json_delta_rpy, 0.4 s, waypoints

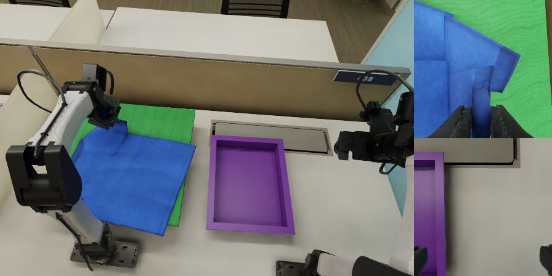R 275 -352 315, 46 1 -89, 2 -100 0, 81. L 398 372 170, 37 8 -92, 91 -23 35, 12. Camera -92 12 858, 55 3 -84, 10 -99 3

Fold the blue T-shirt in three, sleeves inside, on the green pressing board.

{"right": {"position": {"x": 0.1, "y": 0.1, "z": 0.1}}, "left": {"position": {"x": 1.2, "y": 5.0, "z": 10.2}, "rotation": {"roll": -1.7, "pitch": -11.0, "yaw": 0.1}, "grip": 0.00}}
